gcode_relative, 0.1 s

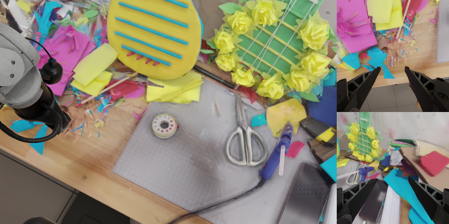R 358 -303 163, 77 21 -60, 28 -96 2, 82. L 237 322 63, 0 0 -100, -15 -99 0, 65. Camera 114 -21 811, 31 16 -94, 45 -89 0

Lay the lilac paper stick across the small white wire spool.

T2 G91 G1 X-0.1 Y0.3 Z-0.5 A0.0 B0.0 C0.0 S61.9
